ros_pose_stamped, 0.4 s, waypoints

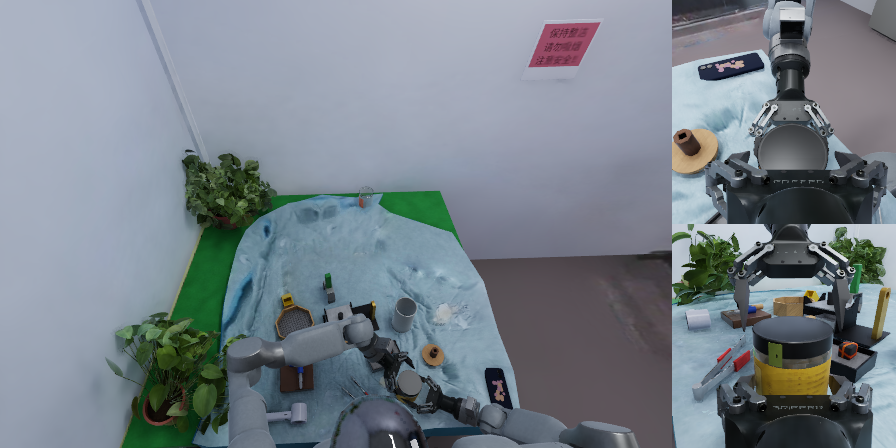R 300 -193 47, 48 83 -27, 87 -50 0, 84. L 297 -199 107, -35 -62 -70, -87 49 0, 101. Camera -54 47 1345, 67 -1 -75, -5 -100 -2
right_pose: {position: {x: 0.3000, y: -0.1934, z: 0.0465}, orientation: {x: -0.689, y: -0.398, z: -0.525, w: 0.302}}
right_gripper: {position: 0.0837}
left_pose: {position: {x: 0.2975, y: -0.1986, z: 0.1069}, orientation: {x: 0.464, y: -0.798, z: 0.194, w: 0.331}}
left_gripper: {position: 0.1013}

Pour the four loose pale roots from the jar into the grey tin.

right_pose: {position: {x: 0.2988, y: -0.1952, z: 0.0434}, orientation: {x: -0.692, y: -0.399, z: -0.521, w: 0.301}}
right_gripper: {position: 0.0421}
left_pose: {position: {x: 0.2950, y: -0.2009, z: 0.1051}, orientation: {x: 0.462, y: -0.801, z: 0.191, w: 0.331}}
left_gripper: {position: 0.0506}
